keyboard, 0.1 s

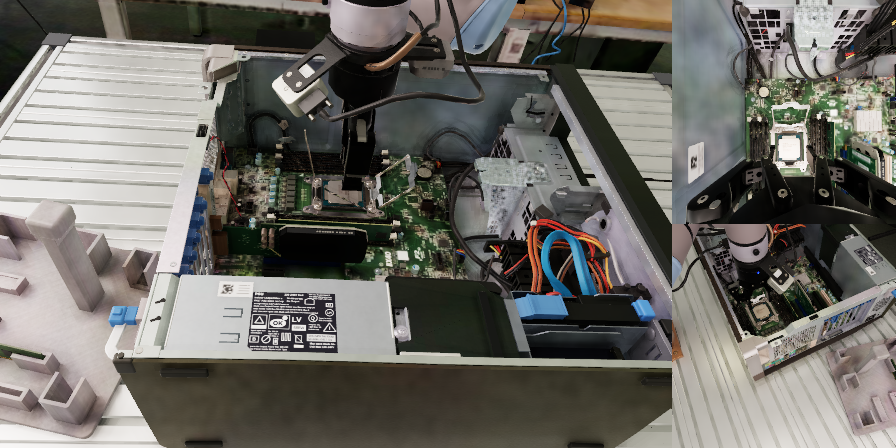R 53 420 484, 0 100 -1, 1 -1 -100, 53. Camera 492, 6 73 68, 100 -8 0

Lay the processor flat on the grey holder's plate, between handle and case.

> a1 x1
